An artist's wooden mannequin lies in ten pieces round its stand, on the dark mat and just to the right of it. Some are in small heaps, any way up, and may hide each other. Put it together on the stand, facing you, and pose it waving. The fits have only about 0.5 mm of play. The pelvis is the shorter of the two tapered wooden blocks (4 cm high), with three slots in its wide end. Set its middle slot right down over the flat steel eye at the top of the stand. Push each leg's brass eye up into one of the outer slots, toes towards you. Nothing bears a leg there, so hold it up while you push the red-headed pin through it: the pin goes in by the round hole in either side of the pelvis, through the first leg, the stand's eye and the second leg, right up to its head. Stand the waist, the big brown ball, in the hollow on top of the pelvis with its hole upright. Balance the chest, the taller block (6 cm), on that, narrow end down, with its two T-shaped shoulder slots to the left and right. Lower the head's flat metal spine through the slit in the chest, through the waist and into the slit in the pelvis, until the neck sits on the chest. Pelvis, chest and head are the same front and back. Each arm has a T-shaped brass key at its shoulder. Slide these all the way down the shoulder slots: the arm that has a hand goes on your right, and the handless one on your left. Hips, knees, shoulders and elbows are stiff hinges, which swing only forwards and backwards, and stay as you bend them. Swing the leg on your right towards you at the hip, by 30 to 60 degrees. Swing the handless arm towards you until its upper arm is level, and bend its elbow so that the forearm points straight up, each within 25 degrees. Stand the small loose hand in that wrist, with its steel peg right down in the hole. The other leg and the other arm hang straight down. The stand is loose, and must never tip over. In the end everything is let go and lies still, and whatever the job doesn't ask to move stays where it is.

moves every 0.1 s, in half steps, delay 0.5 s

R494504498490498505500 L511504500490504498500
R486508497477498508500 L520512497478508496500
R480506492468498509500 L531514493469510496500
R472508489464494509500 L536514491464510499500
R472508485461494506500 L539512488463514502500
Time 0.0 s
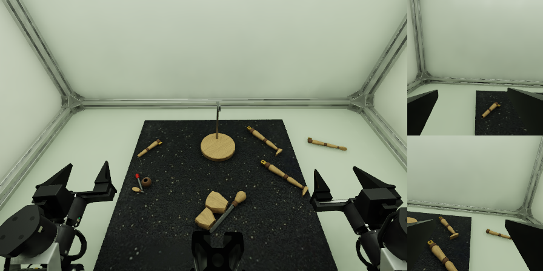C546 R579606321502507600600491499088 L429601326496500600600497504088

R476506484458496503500 L538512485462514504500
R475504482459494501500 L533510481461512506500
R476504480460494499500 L535510477462514509500
R478504479458496496500 L530508478464514509500
R478502480459496495500 L530506478463514511500
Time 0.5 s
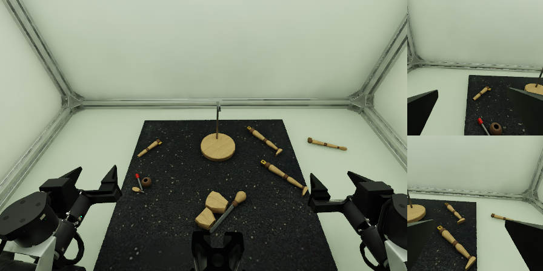C546 R576609318500532595600497501088 L436605324504525597600495497088

R478502480459494495500 L528506477465514512500
R478504480457494496500 L530506478465516512500
R478504480458496498500 L528508477463514511500
R477506482458496498500 L530508479463514511500
R477506482458498498500 L532510478461514511500
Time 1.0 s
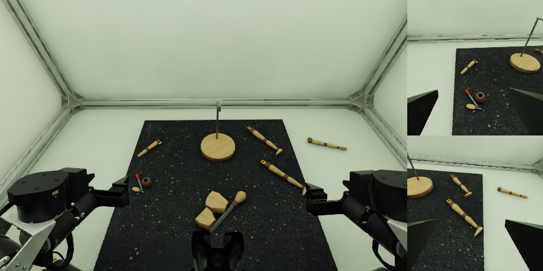C546 R572610313498559581600498504088 L443607319511551585599499488088

R477506482457500500500 L532510478460512508500
R476504484460500499500 L530510479465510508500
R482502486466500499500 L524508484469508507500
R485502490472500500500 L519508484474506507500
R490500494483502500500 L512504492483504504500
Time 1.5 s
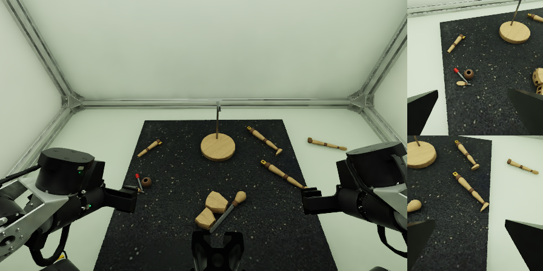C546 R567612307498584554600498507088 L450609313514577562597503475088

R494500500494502500500 L510504491488504504500
R496500500 L509504488486502503500
L511504487483502504500
L511504489483504504500
L511504489483504504500
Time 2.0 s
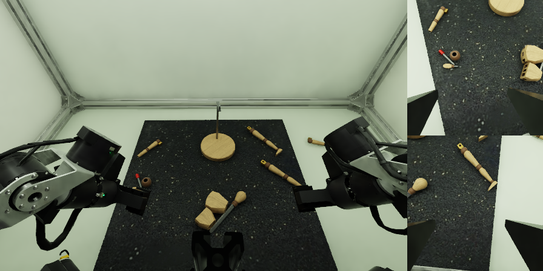C546 R564612303498595533600500507088 L456611309513589543595501469088

L507504492488502502500
L504502495
L500502496
L497502497
L497502497
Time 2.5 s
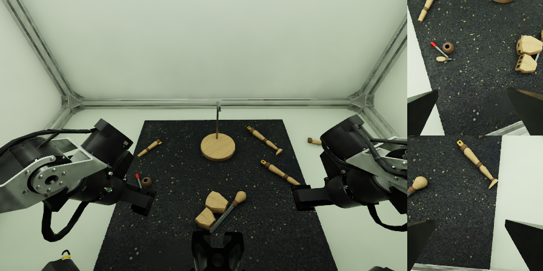C546 R563612303498595531600500507088 L458611307511594531594500466088

L499502497
L499500497
hold
hold
hold
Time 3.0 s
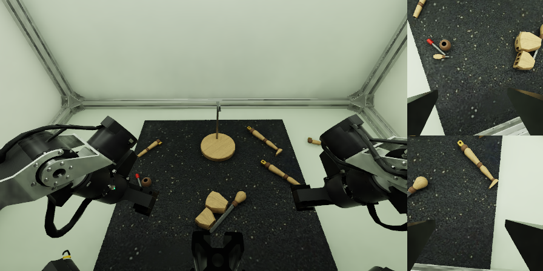C546 R563612303498595531600500507088 L459611307511595529594500465088

hold
L523512501499508502460
L548524499499518502460
L565534500497524503471
L566540496496524505490
L562538496496522505500
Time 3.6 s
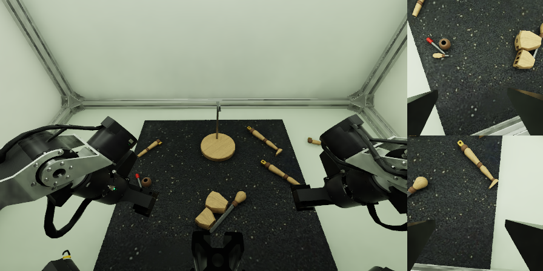C546 R563612303498595531600500507088 L459612306511595529594500465088

L562536496497520503500
L567536499497520503500
L565534500499520504500
L565536498499518504500
L563536497499516504500
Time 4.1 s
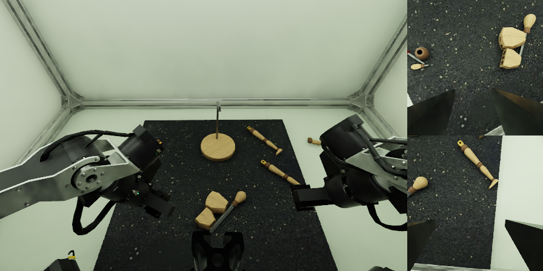C546 R563612303498595531600500507088 L473617306515596525586499450045

L559534497499514504500
L539524498499510504500
L528524500499508502500
L523526502
L522528500500506500500
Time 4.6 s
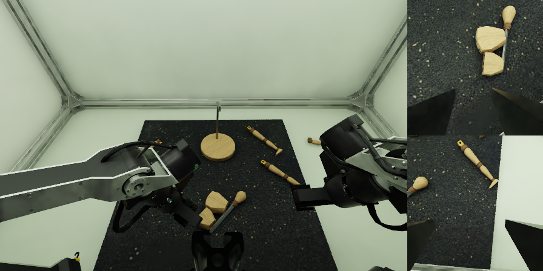C546 R563612303498595531600500507088 L488625306517596521578500438045

L516524498
L512520498
L510518497
L510516497499504502500
L510516497
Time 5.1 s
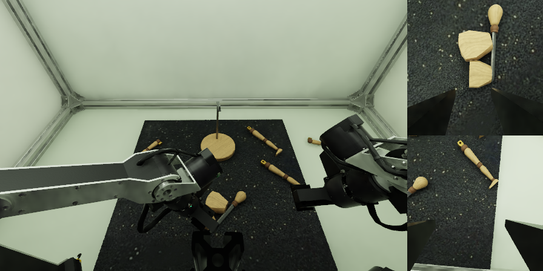C546 R563612303498595531600500507088 L495631306518596520575500434045

L511516500
L509512499
L504506500
L503502499
hold
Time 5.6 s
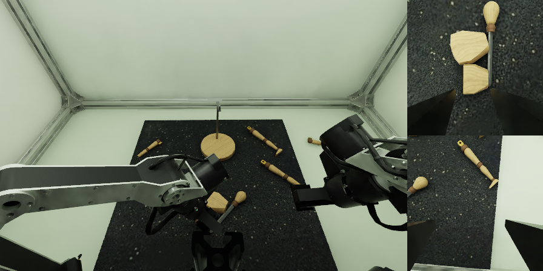C546 R563612303498595531600500507088 L497635306517597519574500432045

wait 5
L503518503500502500500
L504532506498502499500
L500538506
L496534505497500501500
L498524506
L499518504
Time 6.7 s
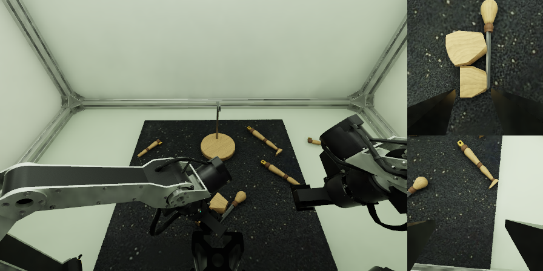C546 R563612303498595531600500507088 L499636306518596520573500432045

L500516504
L499514504
L499514504
L500516504
L500514504
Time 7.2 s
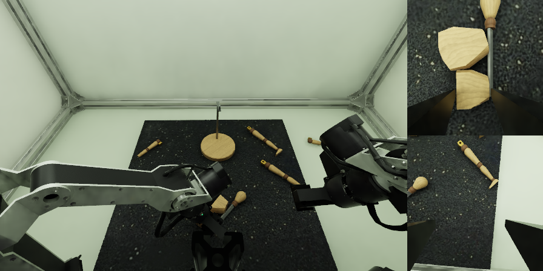C546 R563612303498595531600500507088 L500643307519596519572499431045

L497510503
L497504501
hold
hold
hold
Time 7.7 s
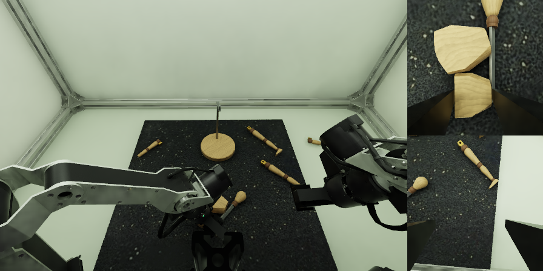C546 R563612303498595531600500507088 L500646307519596519572499431045

L497502501498500499492
L497500501498500499492
L499500502500500500484
L499500502500500500484
L499498502500500500492
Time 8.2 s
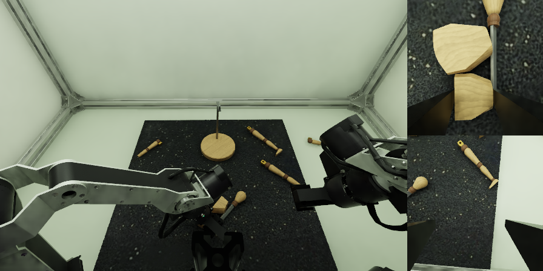C546 R563612303498595531600500507088 L500647308518597518572499431045

L499500502500500500492
L499500502501500498492
L500500500
hold
hold
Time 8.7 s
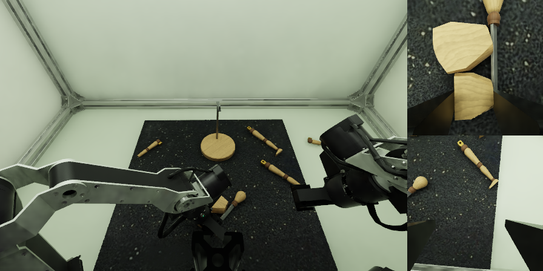C546 R563612303498595531600500507088 L500647307519597518572499431041

hold
R491500505507492503488 L502470501
R481502510516486504488 L504442501
R472504511523480507492 L505418504490500492490
R468504509528476507500 L505410509481500482490
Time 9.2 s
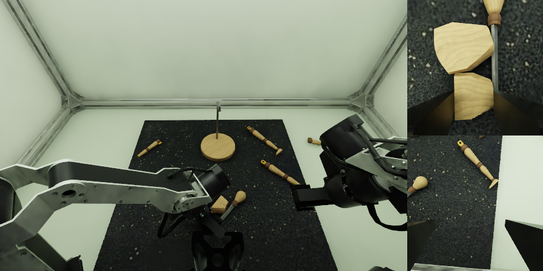C546 R563612303498595531600500507088 L500647308519597518572499431041

R481502505519484505500 L498438510488498487490
R479500505519484505500 L497454512486498481490
R471498508525480508500 L494462504475500477490
R463500507531476510500 L492462514474496473490
R463500507531476510500 L500460517478496470490
